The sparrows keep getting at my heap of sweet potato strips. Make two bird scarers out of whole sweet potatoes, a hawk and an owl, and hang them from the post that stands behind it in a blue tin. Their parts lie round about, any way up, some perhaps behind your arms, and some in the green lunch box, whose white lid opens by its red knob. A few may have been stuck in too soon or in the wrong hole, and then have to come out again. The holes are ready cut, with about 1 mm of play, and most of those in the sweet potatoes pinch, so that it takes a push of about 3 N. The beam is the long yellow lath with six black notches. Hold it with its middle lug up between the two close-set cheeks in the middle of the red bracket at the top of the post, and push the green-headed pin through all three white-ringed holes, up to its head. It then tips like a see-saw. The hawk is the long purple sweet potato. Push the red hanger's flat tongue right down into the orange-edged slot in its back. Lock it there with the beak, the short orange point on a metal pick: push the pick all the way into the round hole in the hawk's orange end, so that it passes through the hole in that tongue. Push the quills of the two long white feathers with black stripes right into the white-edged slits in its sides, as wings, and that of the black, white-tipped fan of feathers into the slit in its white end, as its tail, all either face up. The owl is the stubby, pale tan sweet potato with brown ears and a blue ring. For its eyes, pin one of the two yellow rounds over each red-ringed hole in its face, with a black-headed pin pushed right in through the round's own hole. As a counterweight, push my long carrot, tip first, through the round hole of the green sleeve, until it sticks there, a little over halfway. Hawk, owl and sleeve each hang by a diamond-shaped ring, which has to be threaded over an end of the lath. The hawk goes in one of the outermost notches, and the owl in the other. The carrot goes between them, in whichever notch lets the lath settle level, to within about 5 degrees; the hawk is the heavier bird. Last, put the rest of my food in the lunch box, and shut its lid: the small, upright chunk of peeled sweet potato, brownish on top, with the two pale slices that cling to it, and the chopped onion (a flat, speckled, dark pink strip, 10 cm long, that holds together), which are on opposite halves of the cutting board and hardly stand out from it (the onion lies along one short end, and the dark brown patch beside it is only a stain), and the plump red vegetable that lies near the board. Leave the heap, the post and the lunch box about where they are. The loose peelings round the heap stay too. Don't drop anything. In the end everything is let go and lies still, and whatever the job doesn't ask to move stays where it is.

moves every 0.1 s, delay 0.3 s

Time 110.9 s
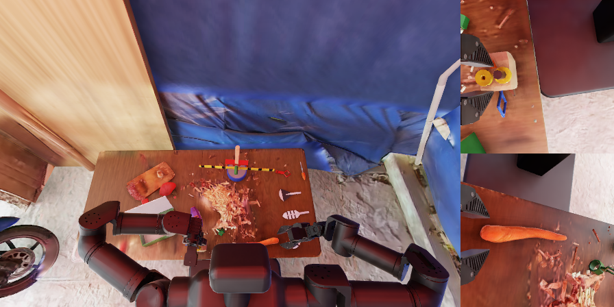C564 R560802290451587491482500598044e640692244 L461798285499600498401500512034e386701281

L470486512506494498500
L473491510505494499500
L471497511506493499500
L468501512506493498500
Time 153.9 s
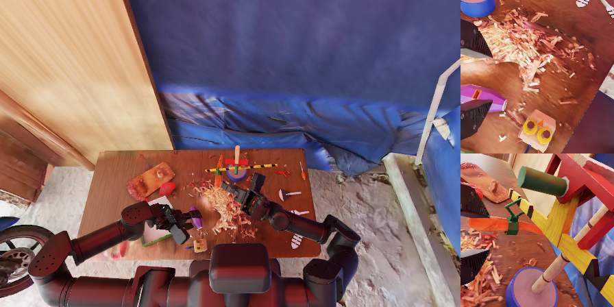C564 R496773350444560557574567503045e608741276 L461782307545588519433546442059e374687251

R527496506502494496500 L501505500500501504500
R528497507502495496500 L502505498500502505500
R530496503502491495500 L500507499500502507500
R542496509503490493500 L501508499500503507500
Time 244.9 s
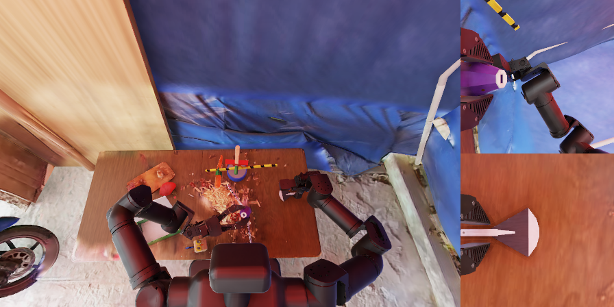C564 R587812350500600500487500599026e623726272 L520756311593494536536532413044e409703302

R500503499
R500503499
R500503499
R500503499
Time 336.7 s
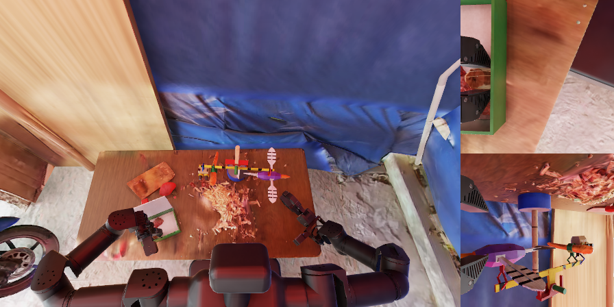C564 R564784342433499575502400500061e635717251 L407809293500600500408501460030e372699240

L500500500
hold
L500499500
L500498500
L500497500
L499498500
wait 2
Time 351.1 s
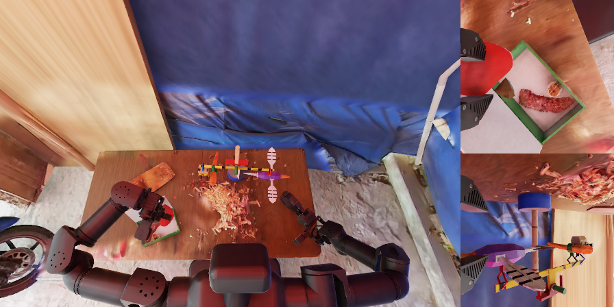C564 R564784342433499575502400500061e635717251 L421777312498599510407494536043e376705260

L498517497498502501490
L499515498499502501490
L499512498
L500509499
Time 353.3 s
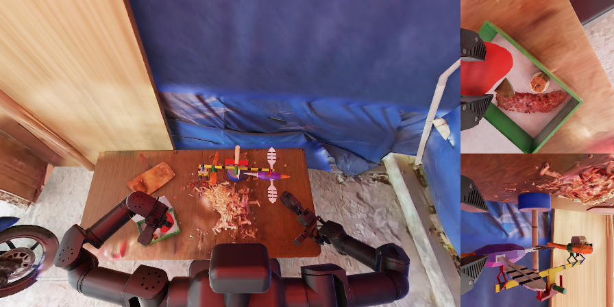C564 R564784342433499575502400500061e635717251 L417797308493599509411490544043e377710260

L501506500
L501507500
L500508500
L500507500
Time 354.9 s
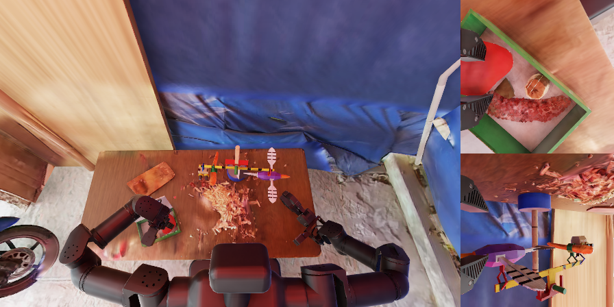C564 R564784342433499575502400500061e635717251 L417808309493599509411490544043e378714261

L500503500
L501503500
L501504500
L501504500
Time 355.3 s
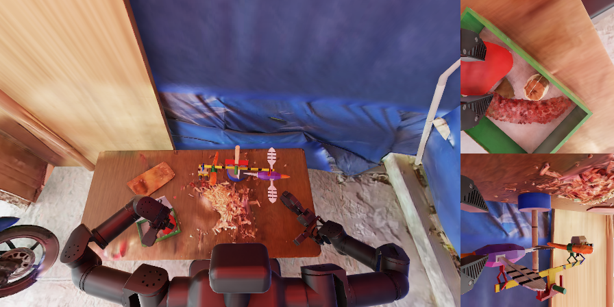C564 R564784342433499575502400500061e635717251 L417809308493599509411490544043e378714261

L500500500
L500500500
L500499500
L500498500
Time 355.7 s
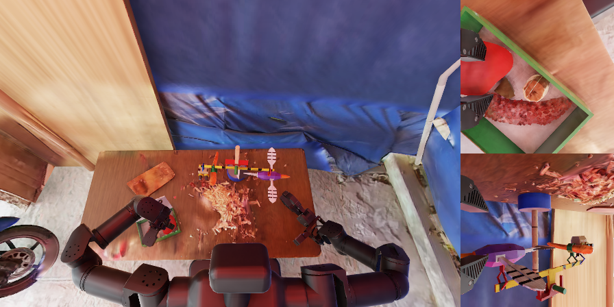C564 R564784342433499575502400500061e635717251 L418810308493599509411490544043e379715261

L500497500
L499498501
hold
hold
hold
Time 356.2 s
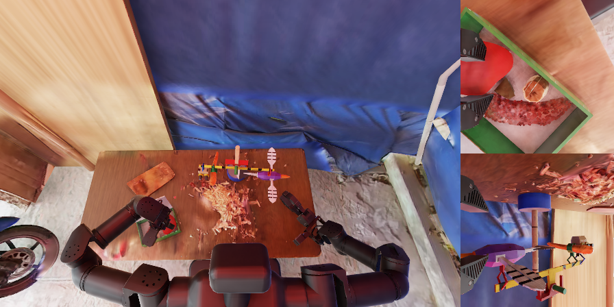C564 R564784342433499575502400500061e635717251 L418810308493599509411490544043e379715261

L499499501500500500514
L499499501500500500510
L500499501500500500509
hold
hold
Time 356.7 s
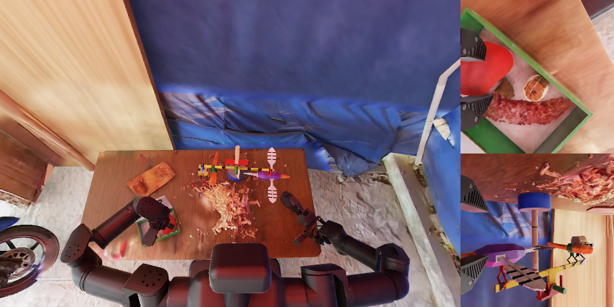C564 R564784342433499575502400500061e635717251 L417809308493599508411490544047e379714261

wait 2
L500477500
L499455500500499500500
L493445507501493499460
L490448509499487497460
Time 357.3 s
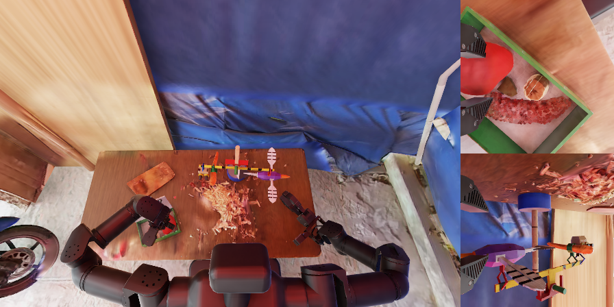C564 R564784342433499575502400500061e635717251 L418808308493599508411491544052e378714261

L486453511499483496463
L485458511498482496481
L484465510498481496492
L484470510498481496500
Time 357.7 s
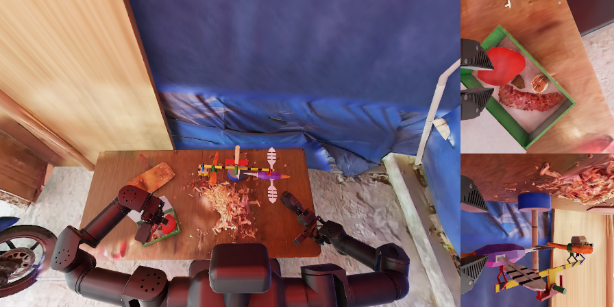C564 R564784342433499575502400500061e635717251 L416788309496600505406495533020e376707259

L484474509498481497500
L485477509498481497500
L485480509498480497500
L484482509498480497500
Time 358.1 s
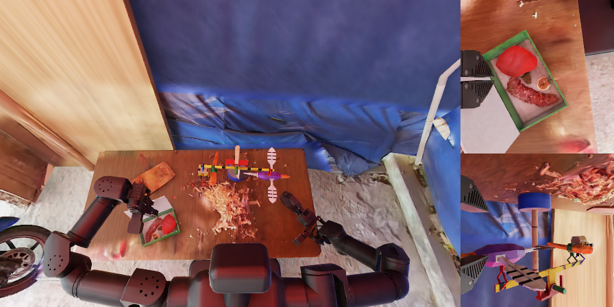C564 R564784342433499575502400500061e635717251 L411773313502600501400502508004e375703257

L483484509499481497500
L483484510499481497500
L483486510499480497500
L483488510500480497500
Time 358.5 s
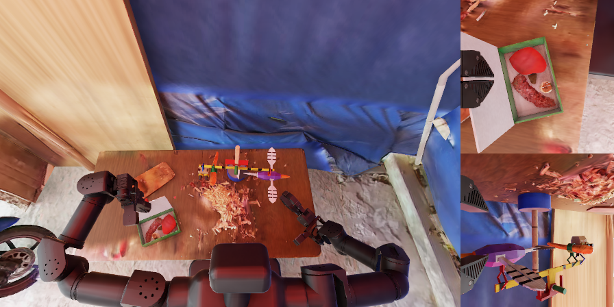C564 R564784342433499575502400500061e635717251 L405765317507600498402506480004e375701255

L482490510500481497500
L483492511501482497500
L483495510501483497500
L483498509501484496500
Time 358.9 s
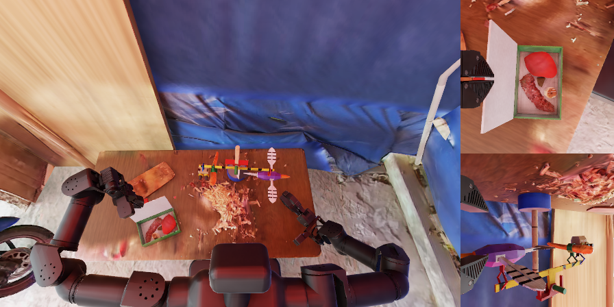C564 R564784342433499575502400500061e635717251 L399760321511599499411510455004e374700253

L484504509501486495500
L485509508501487496500
L487514506500490496500
L490514503500493497500
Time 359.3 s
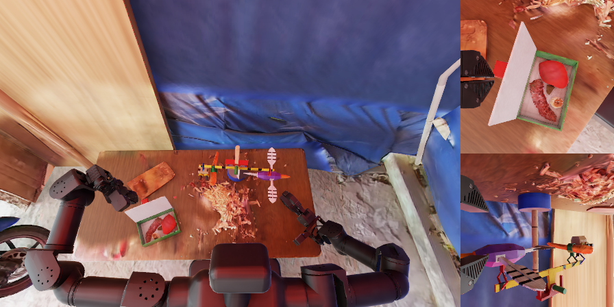C564 R564784342433499575502400500061e635717251 L393758325516599504425515436004e374699251

L493513502500494498500
L494511501500495498500
L494509501500496498500
L495508500500497499500
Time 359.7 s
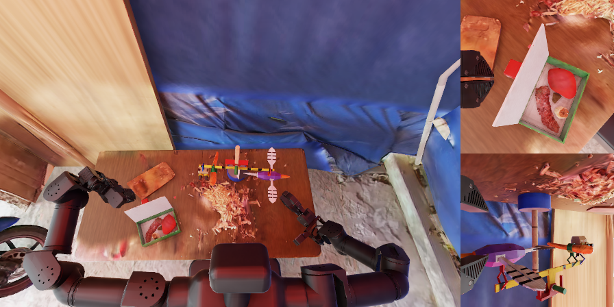C564 R564784342433499575502400500061e635717251 L389762329521597508434520427004e373700251

L496508501500497499500
L495509501499497499500
L495508500499497499500
L498505500
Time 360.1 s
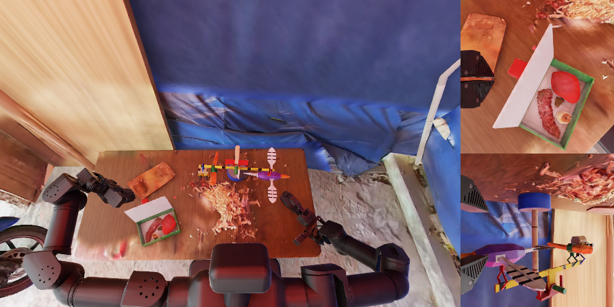C564 R564784342433499575502400500061e635717251 L387765330523597510439522424004e373700251

L499503499
L500502499
L500502499
L500502499
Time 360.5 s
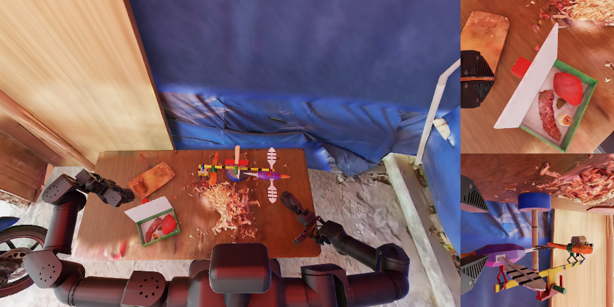C564 R564784342433499575502400500061e635717251 L386767330524597510441523422004e374700251

L500502499
L500502499
L500502499
L500502499
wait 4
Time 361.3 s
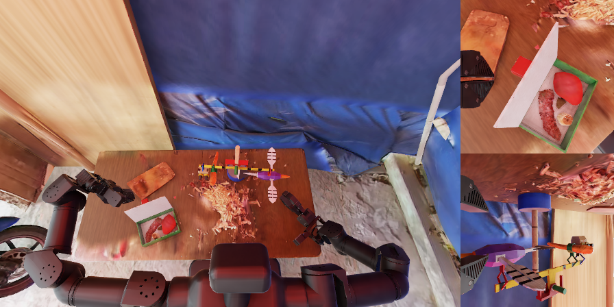C564 R564784342433499575502400500061e635717251 L386767330524597510441522422004e374701251

L500513499
L500526498
L501524496
L501515496
L501507496
L502504495
L504498491
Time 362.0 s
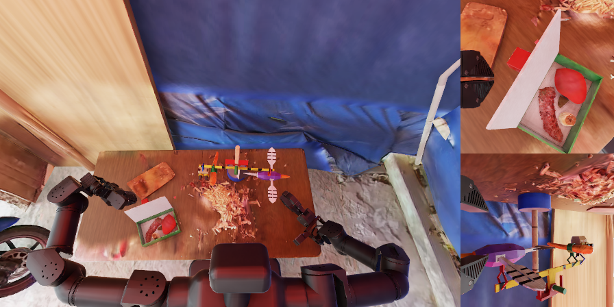C564 R564784342433499575502400500061e635717251 L386775329524597510441523422004e374701251

L506494486
L510491479
L513491474
L515494470
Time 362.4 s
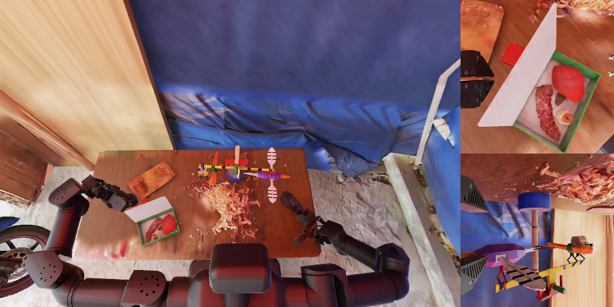C564 R564784342433499575502400500061e635717251 L387776327524597510441522422004e373700248

L515497470
L515501470
L515504470
L515508470
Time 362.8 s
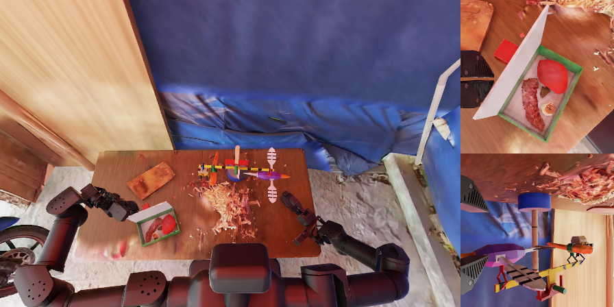C564 R564784342433499575502400500061e635717251 L391773316524597510441523422004e372695237

L514511470
L513516472e505485482
L512519474e505486486
L511522476
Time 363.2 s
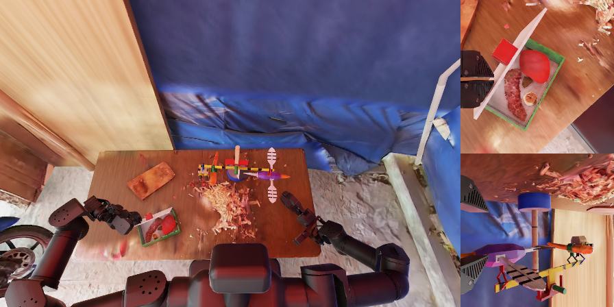C564 R564784342433499575502400500061e635717251 L396775305524597511441523422004e373690227

L510524478
L509524482
L506521487
L504518490
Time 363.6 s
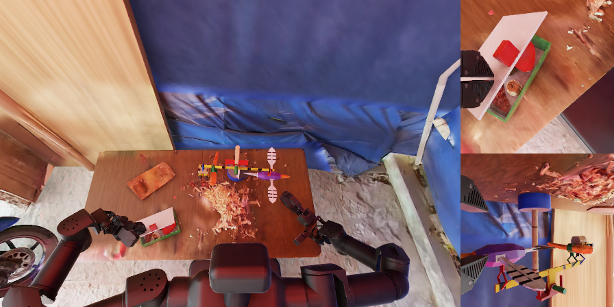C564 R564784342433499575502400500061e635717251 L400783296524597511441523423004e374686222

L502510494
L503509496
L502510499
L502510498
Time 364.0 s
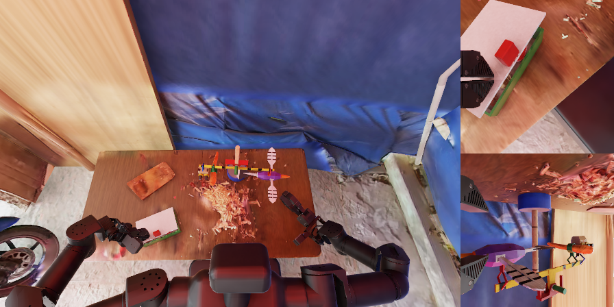C564 R564784342433499575502400500061e635717251 L402790291524597510441522422004e374686221

L501508498
L500508498
L500508498
L500507499
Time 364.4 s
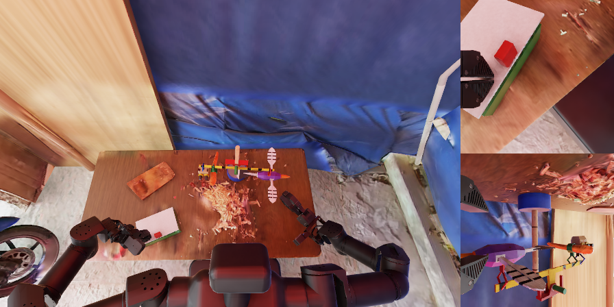C564 R564784342433499575502400500061e635717251 L403794290524597510441523423004e374687221

L500506499
L500503500
hold
hold
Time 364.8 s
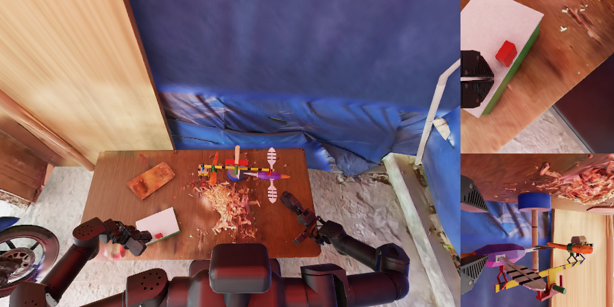C564 R564784342433499575502400500061e635717251 L403797289524597510441523422004e374687222

hold
L499502500
L499503500
L500504500
L500504500
L500504500
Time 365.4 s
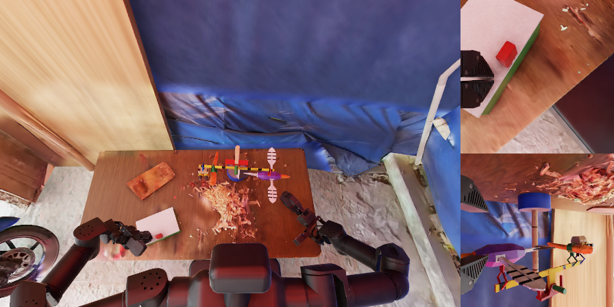C564 R564784342433499575502400500061e635717251 L403798289524597510441522422004e374687222

L500504500
L500500500
hold
L500499500
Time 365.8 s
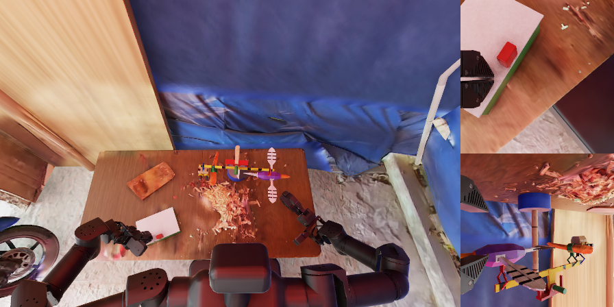C564 R564784342433499575502400500061e635717251 L403799289524597510441522422004e374688223

L500498499
L500499499
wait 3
L500476500500500500540
L500453500500500500540
L499441505502500500540
L500441505502501500539
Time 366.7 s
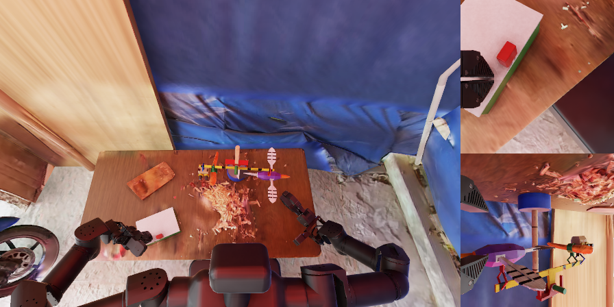C564 R564784342433499575502400500061e635717251 L403797288524597509441522422008e374687222

L499441504502501501528
L499441504502501501517e510477488
L499464503501500501506e507483495
L498489501
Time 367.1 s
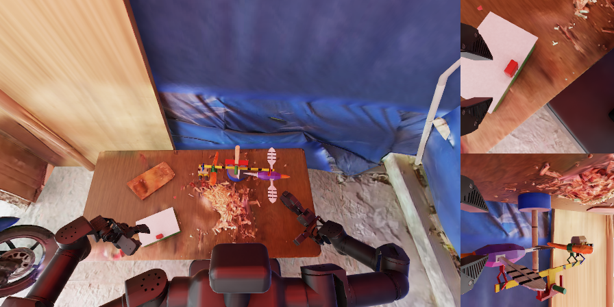C564 R564784342433499575502400500061e635717251 L403775288525597509442522422058e377681215

hold
hold
hold
hold
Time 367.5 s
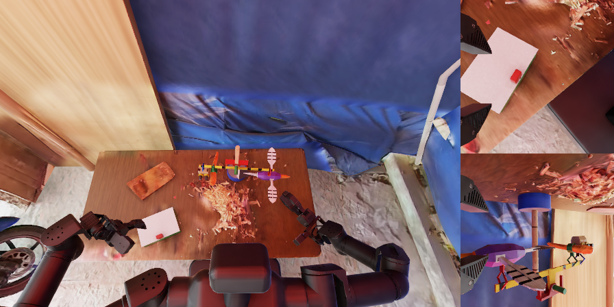C564 R564784342433499575502400500061e635717251 L403763289524597510441522422069e379676212

hold
hold
hold
hold
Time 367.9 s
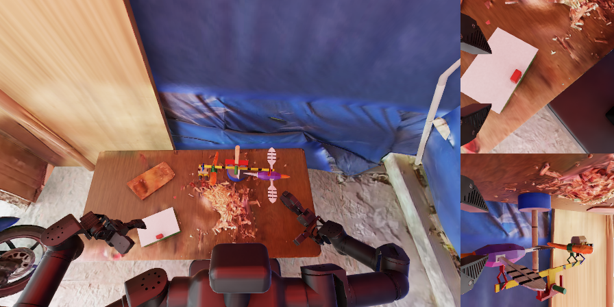C564 R564784342433499575502400500061e635717251 L403763289524597510441522422069e379676212

hold
hold
hold
hold
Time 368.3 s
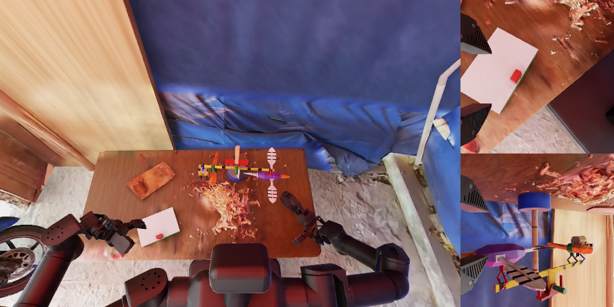C564 R564784342433499575502400500061e635717251 L403763289524597510441522422069e379676212

hold
hold
hold
hold
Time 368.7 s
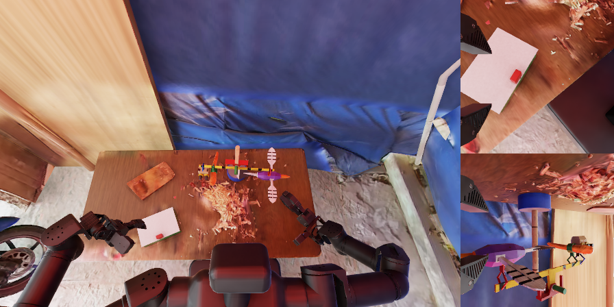C564 R564784342433499575502400500061e635717251 L403763289524597510441522422069e379676212

done
